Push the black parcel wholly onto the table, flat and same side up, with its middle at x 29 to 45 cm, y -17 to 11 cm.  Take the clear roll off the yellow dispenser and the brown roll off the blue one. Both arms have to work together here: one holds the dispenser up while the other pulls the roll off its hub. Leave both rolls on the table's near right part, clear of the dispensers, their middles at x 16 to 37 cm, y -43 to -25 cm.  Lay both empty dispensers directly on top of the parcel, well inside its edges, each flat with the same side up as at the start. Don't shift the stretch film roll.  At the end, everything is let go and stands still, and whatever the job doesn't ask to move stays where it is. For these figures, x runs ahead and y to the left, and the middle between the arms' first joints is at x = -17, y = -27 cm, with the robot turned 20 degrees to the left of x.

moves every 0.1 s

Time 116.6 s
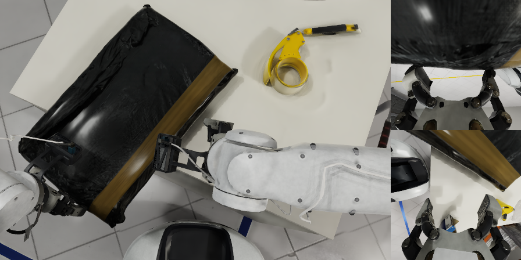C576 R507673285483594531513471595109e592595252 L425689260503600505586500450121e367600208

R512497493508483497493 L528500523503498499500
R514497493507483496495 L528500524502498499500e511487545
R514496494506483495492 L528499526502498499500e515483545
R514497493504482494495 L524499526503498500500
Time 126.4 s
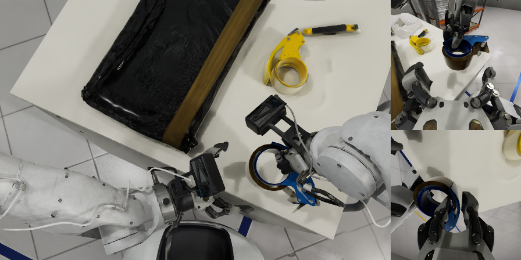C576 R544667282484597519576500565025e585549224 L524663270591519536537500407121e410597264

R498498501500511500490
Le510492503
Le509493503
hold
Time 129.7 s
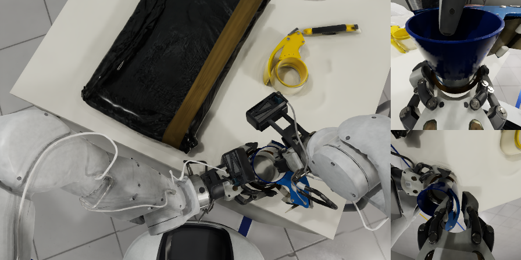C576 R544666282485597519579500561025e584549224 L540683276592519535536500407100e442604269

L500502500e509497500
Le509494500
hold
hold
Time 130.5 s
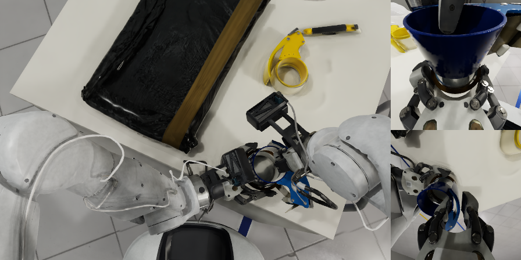C576 R544666282485597519580500561025e584549224 L540683276592519535535500406100e444603269

hold
R504492509
R509485519
R497487539
R482495551 Le515492499
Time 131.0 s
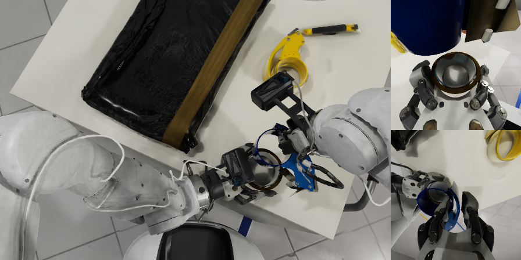C576 R544662293485597520580500560025e582550227 L540683276592519535536499407100e444603269

R468501551 L500500500500500500521e518490498
R463502547e479525538 L501500498501501501521
R456502542e478527536 L498500501500499501517
R452502540 L497499500
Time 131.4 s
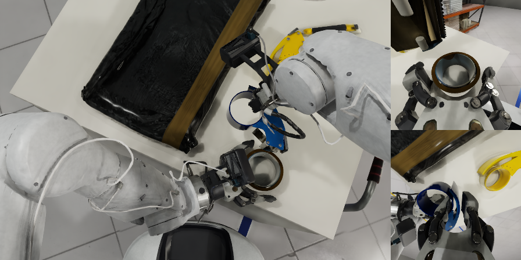C576 R530662311485597520580500560025e573559241 L540683276592519535535500407119e447600269

R448502535 L489494497e508487498
R447501533 L481490493e504482499
R444502528e465533524 L472487489
R443502524e465537522 L466484489
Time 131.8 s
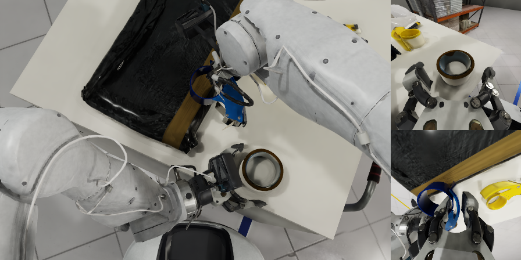C576 R510662324486597520580499560025e558570251 L532678272592519535535500406119e446595269

R439502516 L469486490
R437502512 L475488493
R443506507 L485494497
R450510503e464540505 L494498500
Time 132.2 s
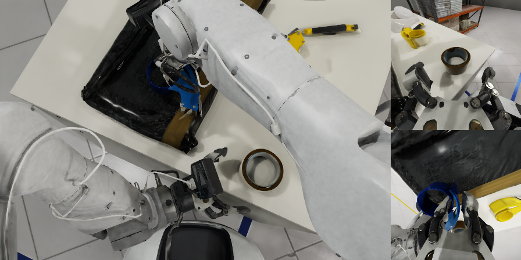C576 R488663330486597520580499560025e542583255 L524674269592519535535500407119e441590268

R466518505e473542504 L498500501
R474525505 L498500502
R488523504 L499500502
R494518500 L499501502
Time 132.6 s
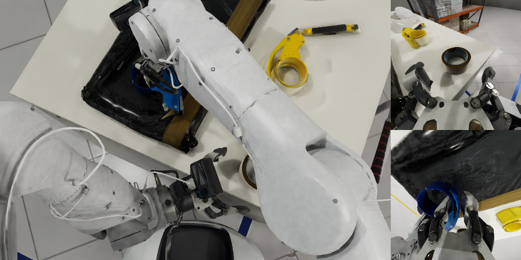C576 R480671332485597520580500560025e534596256 L524674270592519535536500407119e441590268

R499510499 L499501500e498502500
R498504499 Le496502500
hold
hold
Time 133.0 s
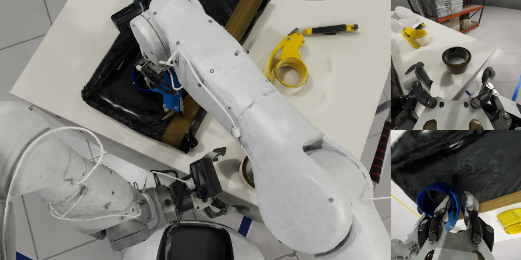C576 R480673332485597520580500560025e534597256 L524674270592520535536500407119e440590268

hold
hold
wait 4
R500500500500500500528
R500499500500500500528
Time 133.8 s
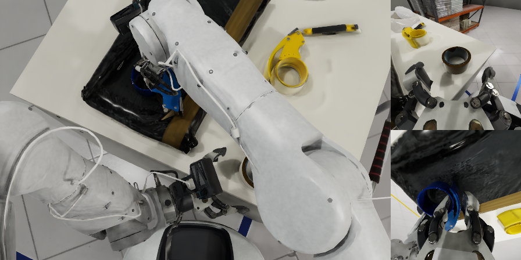C576 R480673331485597520580500561037e534597256 L524674270591520535536500407119e440590268

R501498500500500500523
R501498500500500500506
R502486497
R504474495
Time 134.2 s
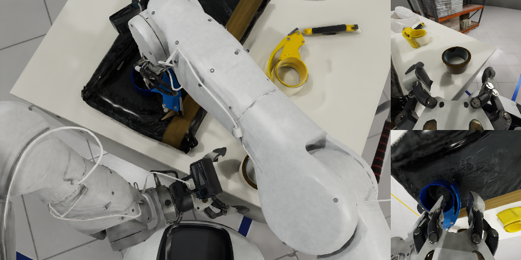C576 R480670330485597519579500561052e536594256 L524674270591520535536500407119e440590268

R509463496e524473502
R513461497502500502500e531472502
R526477509508498509509
R543493521515497512509
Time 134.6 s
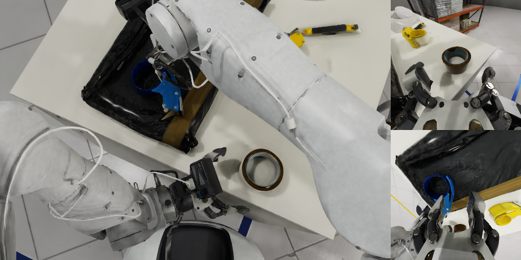C576 R488659333478593528578500562057e551584257 L524674270591520535536500407119e440590268

R559505519515497513518
R559507512515497513513e583499492
R561509506514498513519e581509486
R559509502513497513513
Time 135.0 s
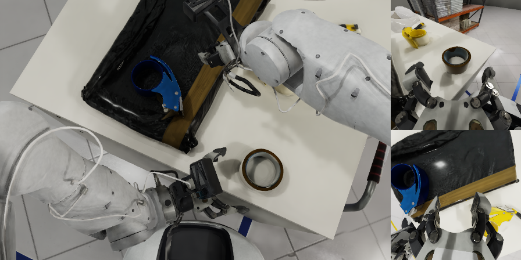C576 R508660339462581545576499565076e580582254 L524674270591520535536500407119e440590268

R560510498512497513519
R561511496512498513512
R561511492512498513518e560529465
R561511489512498513512e555534462
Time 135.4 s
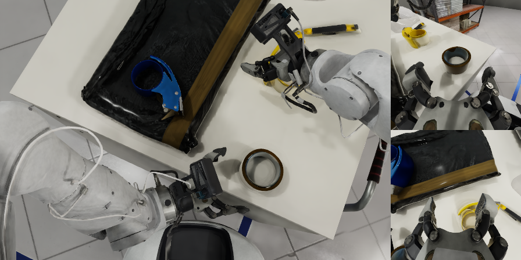C576 R535664338445560558571498570101e607591241 L524674270591520535536500407119e440590268

R560510485512499515514
R558510482512499515508
R556511476512498515505
R554511474512498515500
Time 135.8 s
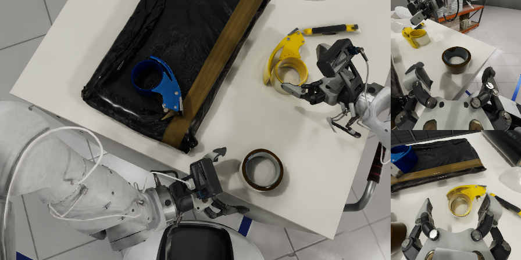C576 R556666330431534564568499574112e621602226 L524674270592520535536500407119e440590268

R543510477510499512500e517526470
R532509481507500509500e511522478
R516503490504501505500
R507502497
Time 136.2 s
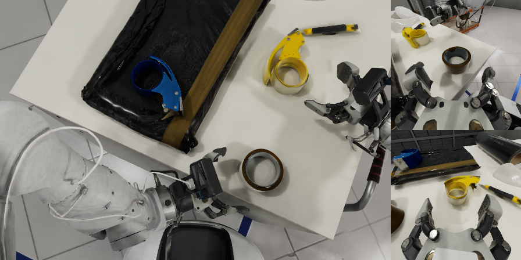C576 R567669324428521566567500574112e625609219 L524674270592520535536500407119e440590268

R501498501
hold
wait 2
R493509507500499501500
R485519513
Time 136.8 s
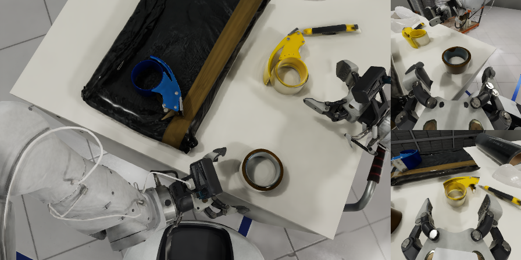C576 R565670326428520566567500574112e624610221 L524674270592520535536500407119e440590268

R479526515
R480526515500499499500
R481522515
R481519515
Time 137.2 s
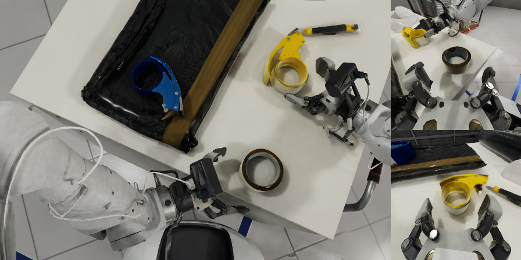C576 R558680332427521565567499575112e617614231 L524674270592520535536500407119e440590268

R484514513
R487511510
R493505506500500500460e495509504
R497502502500500501460e499506500
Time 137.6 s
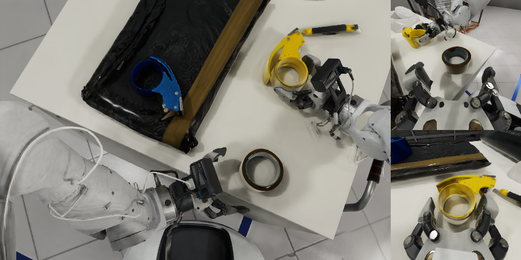C576 R553683335427521565566499575096e614618235 L524674270592520535536500407119e440590268

R501500501500500501470
R501501500499500500480
R500501500499500500480
R500501499500500500480
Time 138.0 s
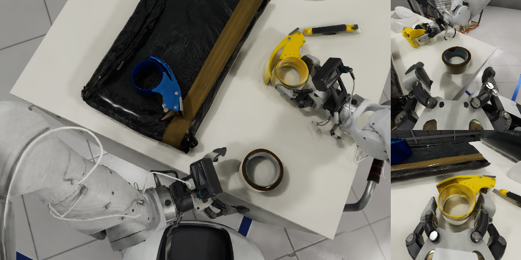C576 R553683336427521565566500575091e614618235 L524674270592520535536500407119e440590268

hold
hold
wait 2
R499488499 L502497507498496505500
R499476499 L504494513495491510500
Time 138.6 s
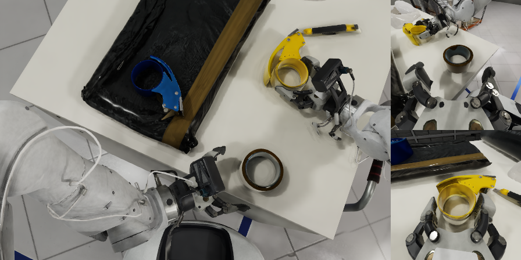C576 R553681334427522564566500575091e615617233 L524675272588526539540500408119e440587268

R498468487501504500490 L508485521493487514487
R496467473501507500490 L510482526491485517487
R492469463500507502490 L513475530490485516479
R492469464501506502490e522496456 L514473532490485515486
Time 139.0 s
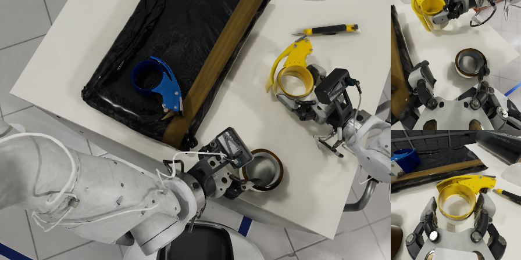C576 R552671323433523571573500569091e623611222 L526671282567554550560499420099e441571262

R494475472501505501490e516500464 L515472536489484515479e504467482
R496480479501505502490 L517471538488484514486e510474484
R497488489501503501490 L518470539486483513479
R498492498 L517471540486483513486
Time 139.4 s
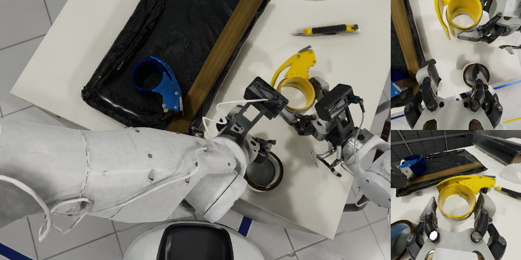C576 R550666316437522574576501565091e627611212 L530663296539578548578500437075e447561256

R500495502 L517472540485483511484
R501496502 L516474540483482511491
R501496502 L514476537483482509494
R501496502 L513479535483482508500e542528502
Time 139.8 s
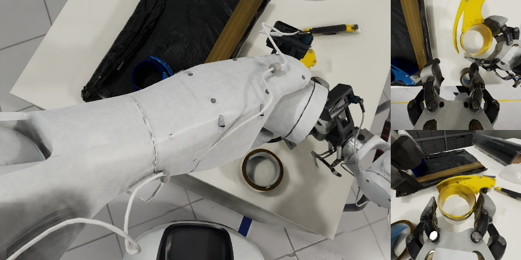C576 R550666316437522574576501565091e628611212 L535655307517592534590500456063e460561253

R500496502 L509486526486486506500e534533505
R500498502 L509491519490489503500
L504496510495495501500
L502499506
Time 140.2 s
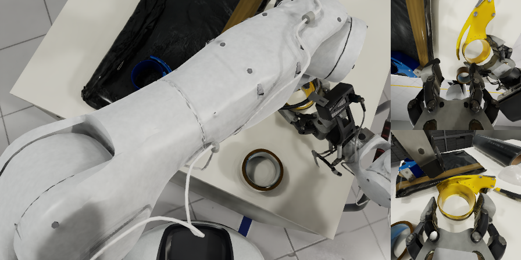C576 R550665316437521575576500565091e628611212 L537651314507598521595500470062e472573254

hold
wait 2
L505514504
L510528506501501500500
L511536504
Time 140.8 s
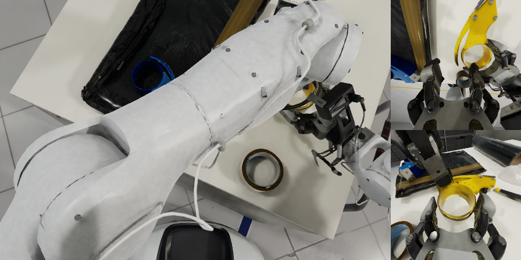C576 R550665316437521575576500565091e627611212 L539656316507597522595500469062e474577255

L508535504
L505528505e503528507
L503522504e501525507
L504512499498499498460
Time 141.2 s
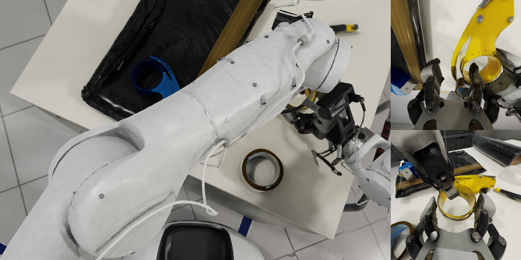C576 R550665317437521575576500565091e627611212 L541668318506597522595501469056e476587257

L502505499499500499460
L501500500500500500464
L499500501500500500481
L499500501500500500481
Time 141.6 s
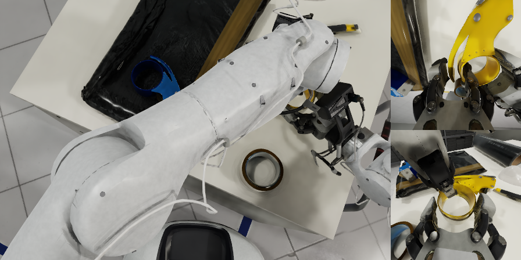C576 R550665316437521574576500565091e627611212 L541668318507598521595500468033e476589257

R501501500 L499500501500500500481
R501503500
R501505500
R501508500 Le496505503
R501511500 Le496505504
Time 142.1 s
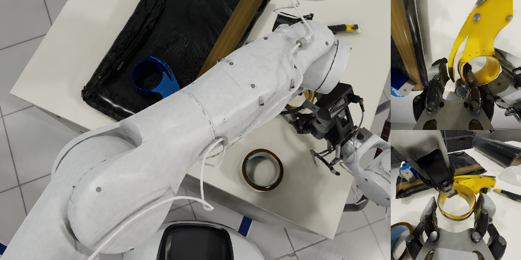C576 R549665317436519575576500565091e627612213 L541669318507597521595500468033e476589258

R502522499
R503533499
R504541498497500498490 L502498499
R504542498497500498490 L502498499
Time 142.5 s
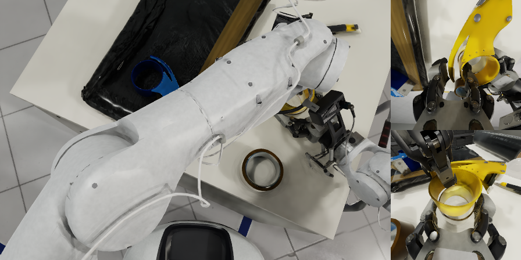C576 R550676317437520575576500565091e625614217 L541668318507598521595500468033e475590258

R501527499
R497521497
R497512498
R497506499e499506499
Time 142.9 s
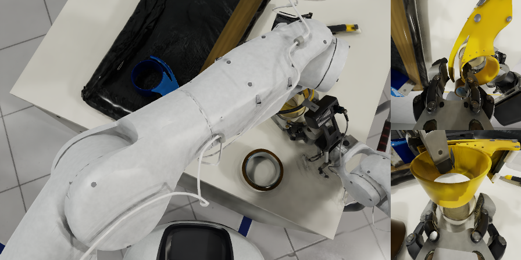C576 R551682317437521575576500565091e624616220 L541668318507598521595500468033e475590258

R498502499e500505498
R499501499
R499502498
R499502498
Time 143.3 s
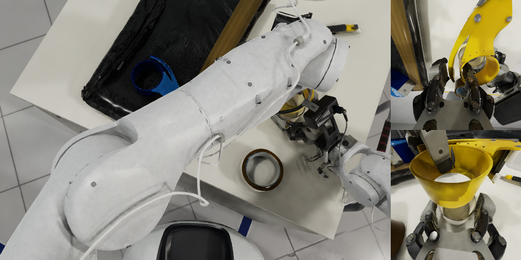C576 R550682317437521575576500565091e624618219 L541668318507598521595500468033e475590258

R499501499
hold
hold
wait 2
R500500500500500500522 L488492503500499500490
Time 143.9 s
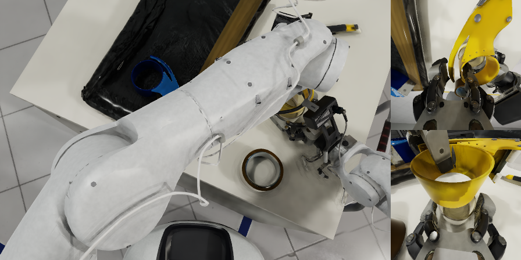C576 R550683316436521574576500565092e624618219 L540668318507598521595500469033e474589259

R500500499500500500522 L475484507
R501499499500500500518 L460485520501496500490
R501499498 L453493528501494500490
R507493490 L448499531500494500490
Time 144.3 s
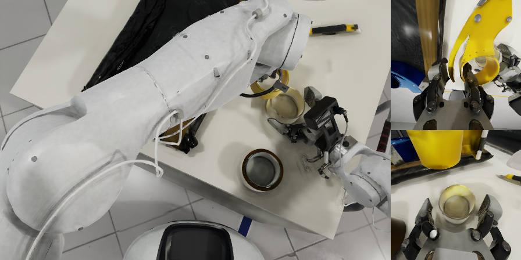C576 R551682315436521574576500565112e625617217 L525665326506597521597500474033e462584263

R514488483 L448499532501495500490e466501511
R523483476 L447499532501495500490e467503510
R526479471 L450501529499494498490
R521469477 L449501531500494499490
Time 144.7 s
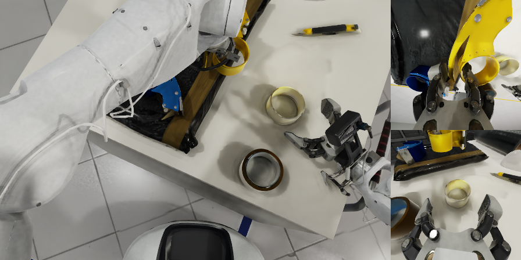C576 R559676306436522574576500565112e629614204 L504664339505597523598499481033e451585266

R514461485 L446500533501494500490
R505459495 L452504529500494500490
R502464500 L457508526500495500490
R499478501 L470517518
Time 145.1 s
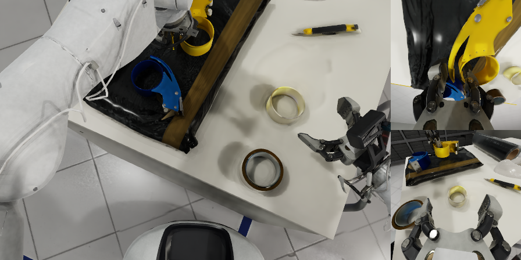C576 R562663303436522574576500565112e631612193 L486667350504597523599499488033e446589268

R500490501 L479523512
L491522505
L496517502
L501509500
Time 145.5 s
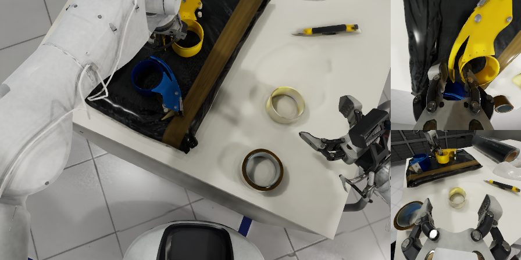C576 R562662303436521574576500565112e631612192 L482674352504597523599499488033e445594269

L501503500
hold
hold
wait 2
L500500500500500500530
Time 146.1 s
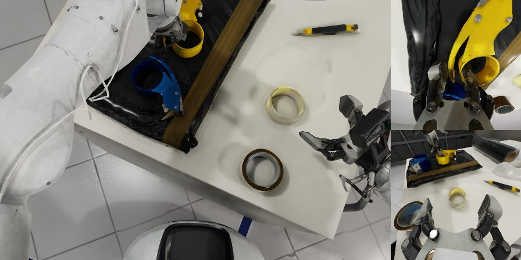C576 R562661303436521574576500565112e631612192 L482674352504597523599499488035e445594269

L500500500500500500530
L500499500500500500524
L500498499500500500506
L499487497
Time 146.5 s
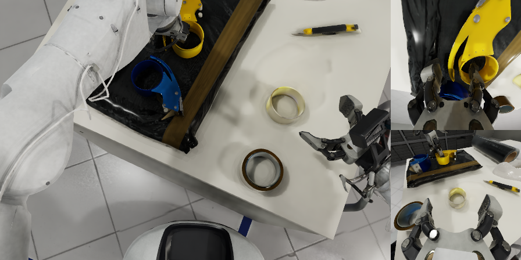C576 R562661303436521574576500565112e631612192 L482674352504597523599499488061e445594269

L499478495
L499466493
L500461491
L500455494
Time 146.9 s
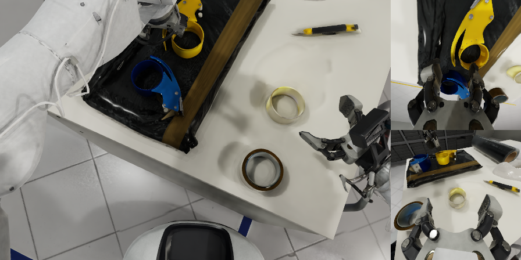C576 R562661303436521574576500565112e631612192 L481661349503597523599500488061e441584267

L500454497
L500462499
L500470501
L500484501
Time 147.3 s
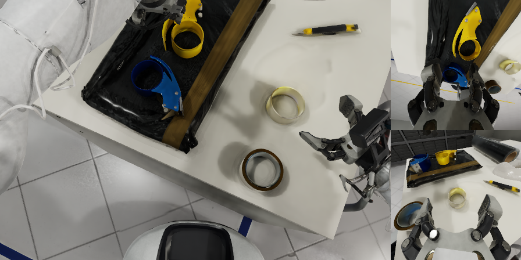C576 R562661303436521574576500565112e631612192 L481648349503597523599500488061e441578265

L501494501
hold
hold
hold
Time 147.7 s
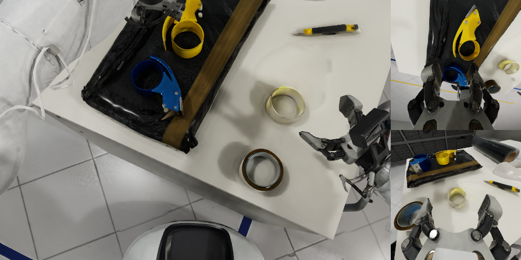C576 R562661303436521574576500565112e631612192 L481647349503597524599499488061e441578265

hold
hold
hold
hold
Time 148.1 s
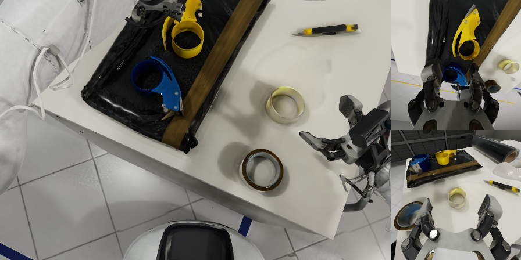C576 R562661303436521574576500565112e631612192 L481647349503597523599499488061e441578265

hold
hold
hold
hold
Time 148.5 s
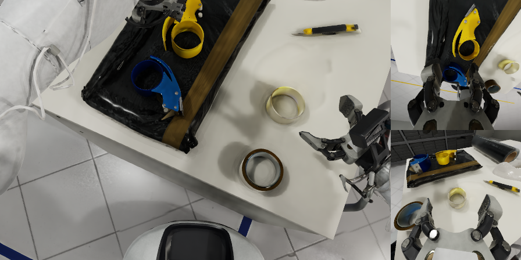C576 R562661303436521574576500565112e631612192 L481647349503597523599499488061e441578265

done
